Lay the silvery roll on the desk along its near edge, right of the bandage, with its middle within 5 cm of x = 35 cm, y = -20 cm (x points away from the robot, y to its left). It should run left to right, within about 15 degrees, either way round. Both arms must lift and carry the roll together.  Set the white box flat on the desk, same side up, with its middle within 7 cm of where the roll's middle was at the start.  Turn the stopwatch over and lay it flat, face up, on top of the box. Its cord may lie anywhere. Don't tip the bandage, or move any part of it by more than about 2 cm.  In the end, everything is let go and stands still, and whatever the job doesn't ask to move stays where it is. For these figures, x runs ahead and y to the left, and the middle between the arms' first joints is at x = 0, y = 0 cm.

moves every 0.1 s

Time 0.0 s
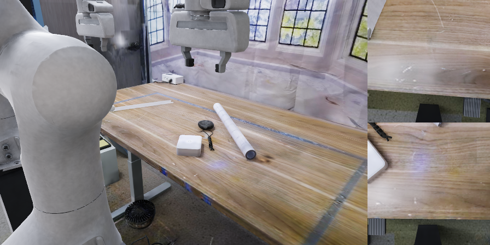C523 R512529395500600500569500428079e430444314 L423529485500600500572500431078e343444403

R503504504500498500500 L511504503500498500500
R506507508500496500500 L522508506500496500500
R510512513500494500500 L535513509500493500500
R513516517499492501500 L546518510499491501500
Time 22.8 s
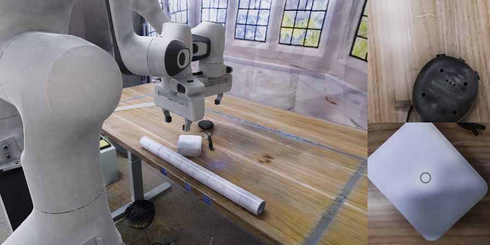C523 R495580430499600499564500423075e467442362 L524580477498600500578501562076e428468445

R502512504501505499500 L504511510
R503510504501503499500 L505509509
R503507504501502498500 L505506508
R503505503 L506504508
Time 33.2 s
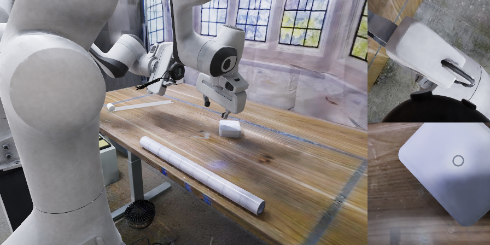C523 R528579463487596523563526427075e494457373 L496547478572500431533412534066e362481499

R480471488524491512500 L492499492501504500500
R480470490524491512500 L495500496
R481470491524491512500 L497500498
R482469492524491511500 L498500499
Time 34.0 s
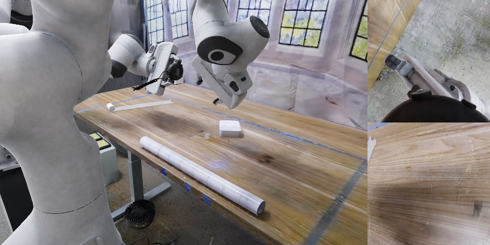C523 R519560456461572557562567459075e500451346 L494547477571500429533411533066e362481499

R481469506529491516500
R481470510531492517500
R480472515532492517500
R479474519533492518500
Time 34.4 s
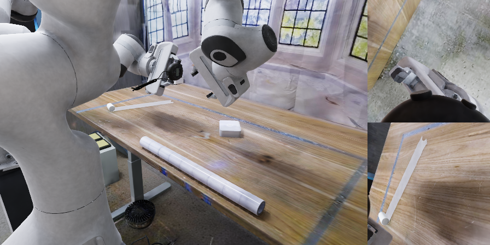C523 R513554456447554566557580480075e506456336 L494547477570500429533411532066e361481499

R477477524533493519500
R478479528533494519500
R486481525527496515500
R490483526524498514500
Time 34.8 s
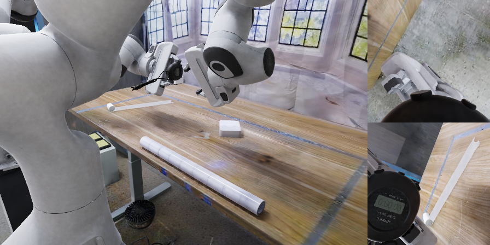C523 R506551459437533570548588501075e516466331 L494547477570500429534412533066e361481499

R493486525521499512500
R493488525520498511500
R494490523518499510500
R497493521515499509500
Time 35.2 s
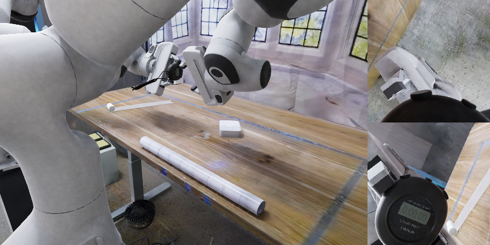C523 R502549463432518571540590516075e523476329 L494547477570500429534412533066e361481499

R498494520514500509500
R499494519514500509500
R499494518514500508500
R499495518513500508500
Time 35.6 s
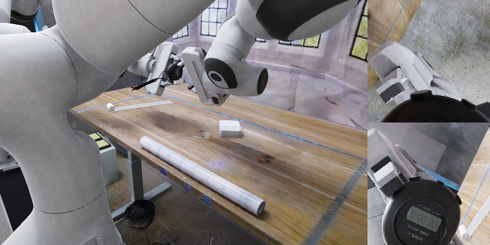C523 R500549466430511571536590523075e526481330 L494547477570500429534412533066e361481499

R502495516511501507500
R503496514509502506500
R505496512508502506500
R505496511507502505500
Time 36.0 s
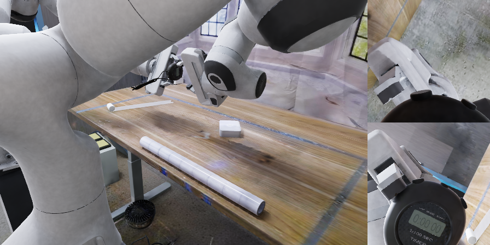C523 R500549467429507570535590525075e527484330 L494547477570500428534412533066e361481499

R505496510507502505500
R505496510507502504500
R505496510507502504500
R505496510507502504500
R505496510507502505500
R505496510507502505500
R504497509506502504500
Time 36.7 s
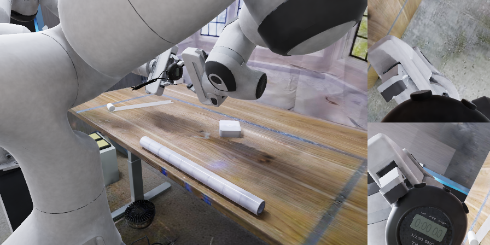C523 R500548467429506571534590527075e528484330 L494547477570500428534412533066e361481499

R503497508505502504500
R503497508505502504500
R503497508504502504500
R503497508504502503500
R503498507504502503500
R503498507504502503500
R503498507504502503500
R503498507504502503500
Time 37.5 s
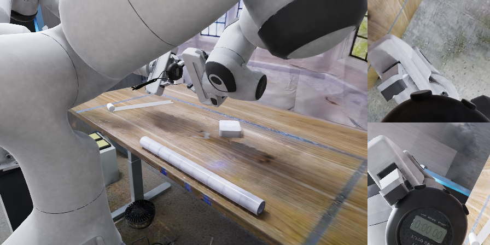C523 R500548468430504571534590528075e528486330 L494547477570500429534412533066e361481499

R503498507504502503500
R502498506504501503500
R501499505503501503500
R501499503
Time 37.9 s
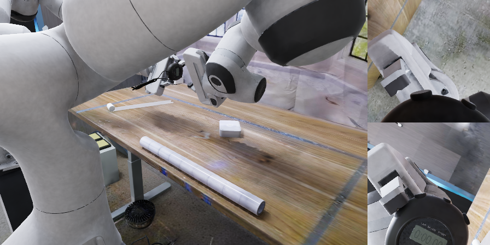C523 R501548469431501572532590530075e529487331 L494547477570500429534412533066e361481499

hold
hold
hold
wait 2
R495499506
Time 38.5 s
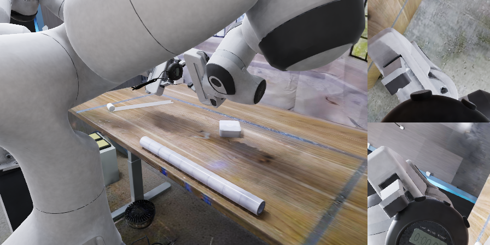C523 R501548470431499572531590530075e530489331 L494547477570500429534412533066e361480499

R490499511
R487500516
R485500519
R487501519
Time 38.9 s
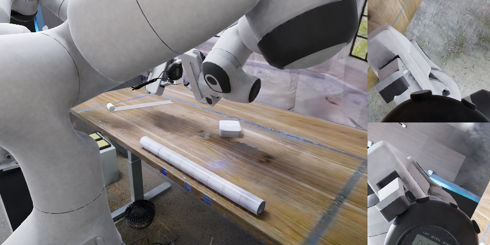C523 R497547473430499571530590531075e530489334 L494547477570500429534412533066e361480499

R488501517
R493501512
R495500510
R496500509
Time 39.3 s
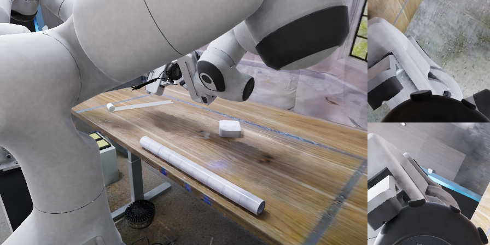C523 R494548476430499571530590531075e530490338 L494547477570500429534412533066e361480499

R496499509
R494499509
R493499510
R493498510
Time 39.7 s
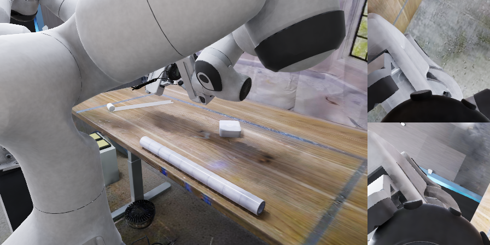C523 R492548478430499571530590531075e531491340 L494547477570500428534412533066e361480499

R495498509
R497498507
R500498505
R501498503
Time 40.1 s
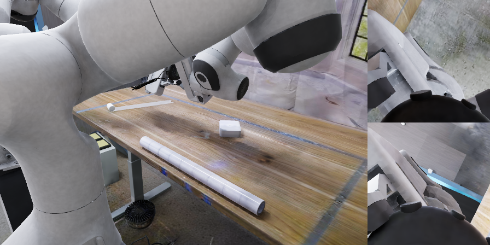C523 R491548480430499571530590531075e531491341 L494547477570500428534412533066e361480499

R501498502
R501498502
R501498502
R501498502
R500498502
R500498502
R500498501
hold
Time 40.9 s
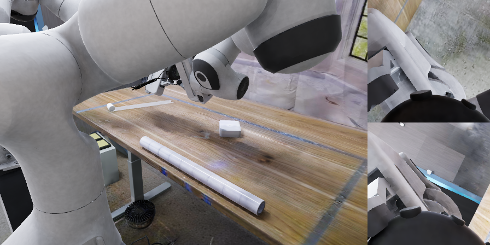C523 R491548480430499571530590531075e531492341 L494547477570500428534412533066e361480499

hold
R500499501499501499494
R500499501499501499494
R499499500500500499489
R500500500500500499489
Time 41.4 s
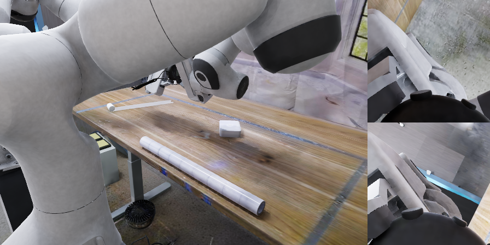C523 R491548480430499572531590531066e531492341 L494547477570500429534412533066e361480499

R500500500500500499494
R500500500500500499489
R500500500500500499494
R500500500500500499494
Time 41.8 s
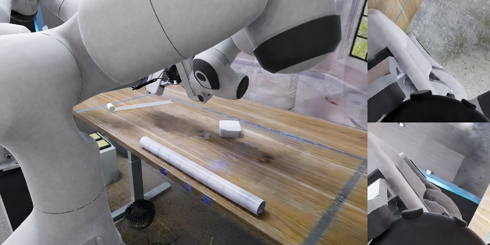C523 R491548480430499572531590531066e531492341 L494547477570500429534412533066e361480499

R500500500500500499494
R500500500500500499504
L500500499500500500514
L500500499500500500513
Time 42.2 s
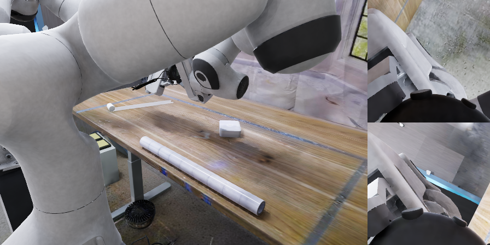C523 R492548480431500572531590531066e531492341 L494547477570500428534412533073e362480499

L500500499500500500511
R499499499
R498500498
R499500498 L499501502
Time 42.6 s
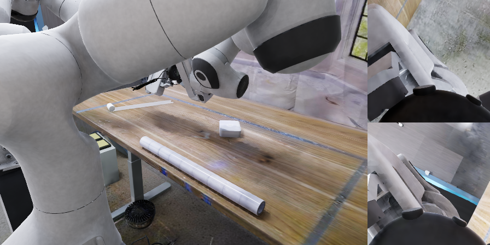C523 R492548481431500572532590531066e531492341 L494547476569500428534412533078e362480499

R499500498 L499501502
L499501502
L494501507
L489501513
R506500492 L482501519
R512500485 L477500523
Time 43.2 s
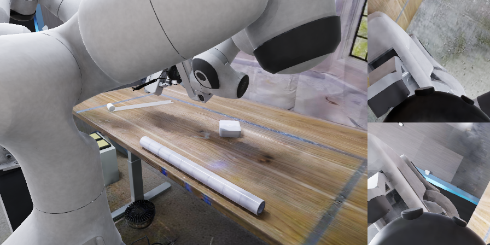C523 R492548480431501572533589531066e531492341 L492547479570500429534412533078e360480499

R518502482497500500500 L470500529
R522503481495500499500 L466500533
R519504483494500498500 L470499530
R519508487489499495500 L470499531
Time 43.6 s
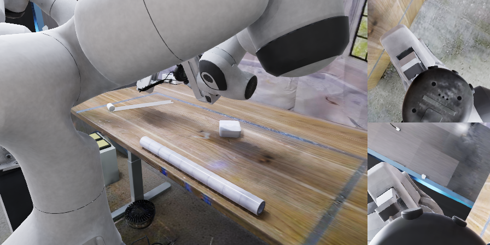C523 R499548477433502574534589529066e531491337 L483547488571500429533412533078e354478497

R519512491485499491500 L470499532
R519514493483499490500 L473499529
R526516496479500485500 L475499528
R531517499475501482500 L477499525
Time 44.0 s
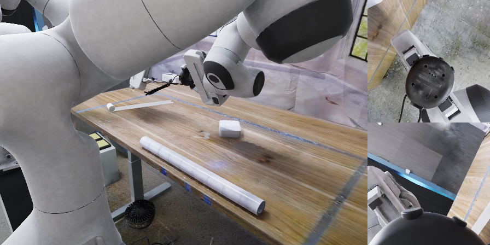C523 R504553475434513574540590519066e529486338 L475547497571500429534412533078e350476495

R535519502472501480500 L485499517
R537517503472502479500 L492499510
R539515504472502478500 L497500504
R540513503472503478500
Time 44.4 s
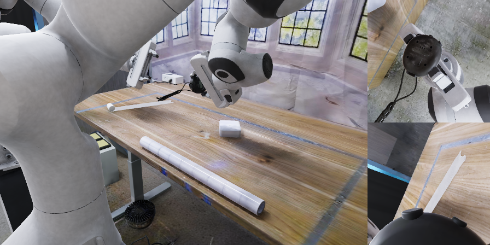C523 R512560476438537569552586501066e523476345 L472547500571500429534412533078e349476494

R542511502473503478500
R543509502474504478500
R544506502474504479500
R544504502475505479500 L500500502
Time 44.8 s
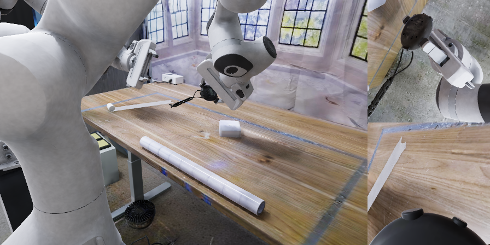C523 R524569476450567556568570478066e514468359 L471547500570500429534412533078e349476494

R544502503476505480500
R544499503477505480500
R543497503478505480500
R542495503478505481500
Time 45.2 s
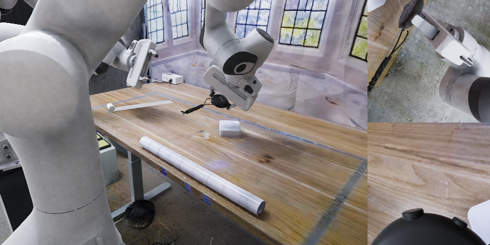C523 R535577476466586539578549462066e508467370 L471547500570500429534412533078e349476494

R537496503478505482500
R533497503478505482500
R526501504479506482500
R520506505479506482500
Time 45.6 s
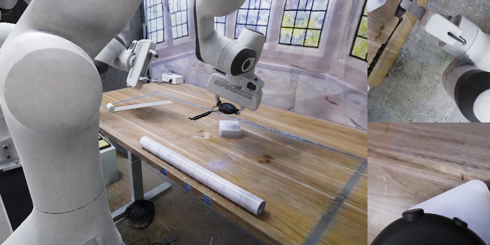C523 R542583475481596520584527452066e503469379 L471547500570500429534412533078e349476494

R515508506481506483500
R514509508483505484500
R514506508489505488500
R514502508494505492500
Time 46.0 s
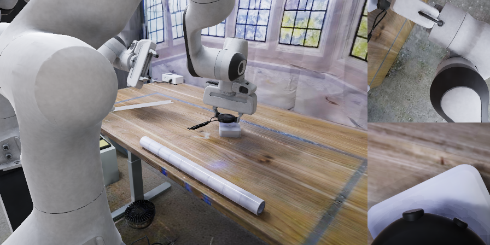C523 R541594474496600501585504448066e498473389 L472547500570501428534412532078e349476494

R516493507497504495500
R517489506499504496500
R517486506500504496500
R515488505500504496500
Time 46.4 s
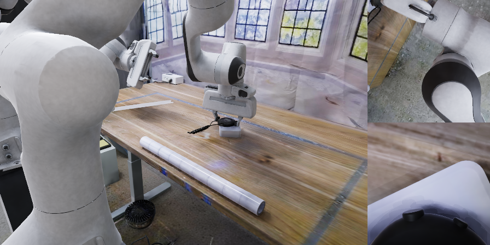C523 R542596474497600499585502448066e498475391 L472547500570501429534412532078e349476494

R513491504500504496500
R513493503500504496500
R513494502501504496500
R513496501501504497500
R512499499501504497500
R512499499501504497500
R512499499501504497500
R512499499501504497500
R512499499501504497500
R512499499501504497500
R512499499501504497500
R512499499501504497500
R512499499501504497500
R512499499501504497500
R512499499501504497500
R512499499501504497500
R512499499501504497500
R512499499501504497500
R512499499501504497500
R508497499501504497500
R505495500501504497500
R505495500501504497514
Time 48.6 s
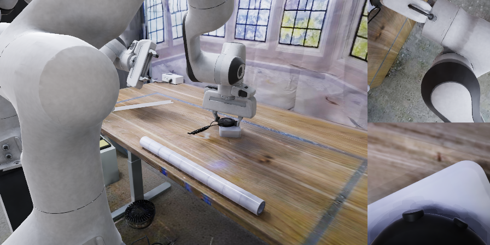C523 R542596474497600499585502448066e498475391 L472547500570501428534412532078e349476494

R505495500501504497512
R505495500501504497510
R507492501501504497500
R507492501501504497500
R507492501501504497500
R506485500501504497500
R506477499501504497500
R505469498501504497500
R504460496501504497500
R501444491501504497500
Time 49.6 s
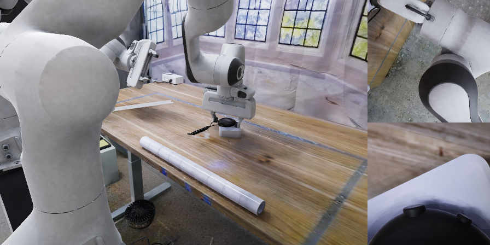C523 R541597473497600499585502447076e498474390 L472547500570501428534412532078e349476494

R498429487501504497500
R495414483501504497500
R496423485501504498500
R493421482501505498500
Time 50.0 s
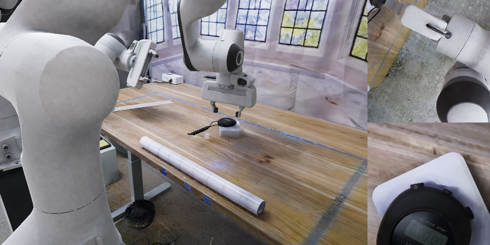C523 R540584471500600498586499448076e494467386 L472547500570501428534412532078e349476494

R492430483501505499500
R492436484502505500500
R494447488502505501500
R496458491502505501500
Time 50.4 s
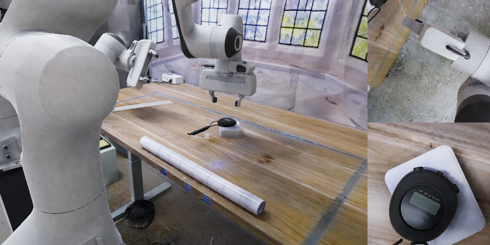C523 R538574468500600498585498448076e490460382 L472547500570501428534412532078e349476494

R498466494502504501500
R499470496502504500500
R500471497503504500500
R500470498503504500500
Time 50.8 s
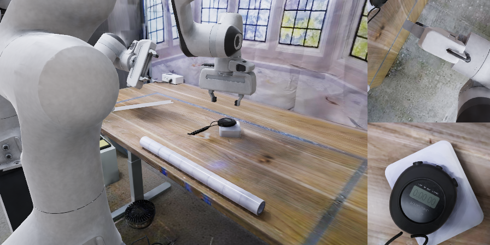C523 R538574467500600497585498448076e489459381 L472547500570501428534412532078e349476494

R501470499503504500500
R501469499503504500500
R501469499503504500500
R501469499503504500500
R501469499503504500500
R501469499503504500500
R501471498502503500500
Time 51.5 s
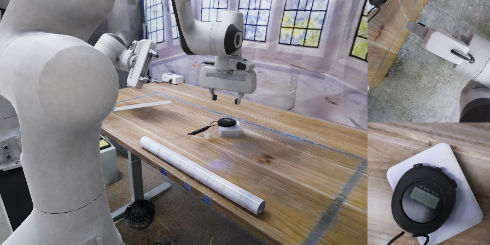C523 R538571467500600498584499446076e489458380 L472547500570500428534412533078e349476494

R500476498
R499483498
R499491499
R499495500
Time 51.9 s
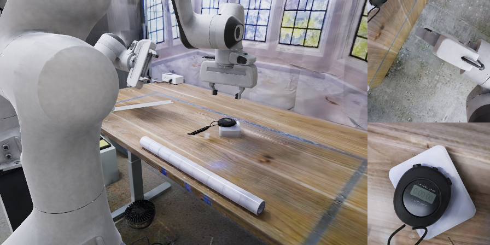C523 R538567466500600499584499445076e487456378 L472547500570500429534412533078e349476494

R500496501
R501495501
R501494502
R501494502
R501494502
R501494502
R501494502
R501495502
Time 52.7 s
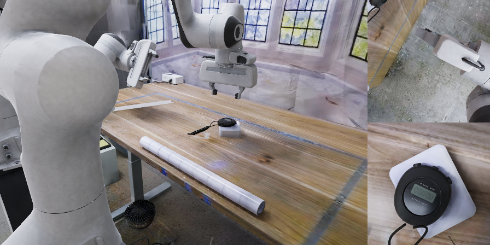C523 R538567466500600499583500445076e487456378 L472547500570500429534412533078e349476494

R501497501
hold
hold
hold
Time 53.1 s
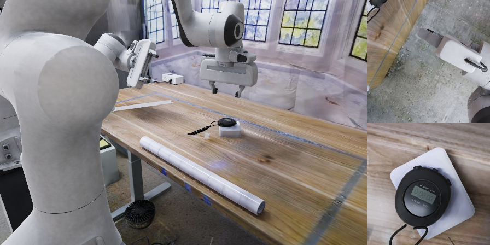C523 R538566466500600499583500445076e487455378 L472547500570500429534412533078e349476494

hold
hold
hold
hold
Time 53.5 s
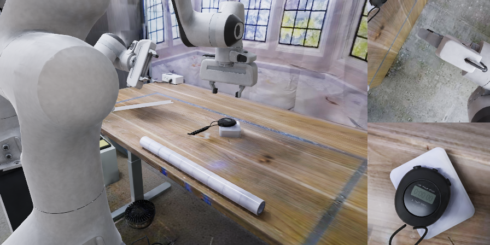C523 R538566466500600499583500445076e487455378 L472547500570500429534412533078e349476494

hold
hold
hold
hold
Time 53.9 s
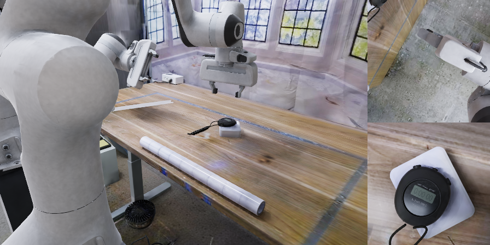C523 R538566466500600499583500445076e487455378 L472547500570500429534412533078e349476494

hold
hold
hold
hold
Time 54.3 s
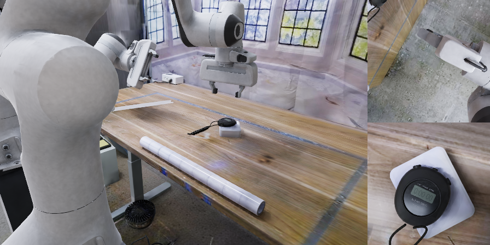C523 R538566466500600499583500445076e487455378 L472547500570500429534412533078e349476494

done
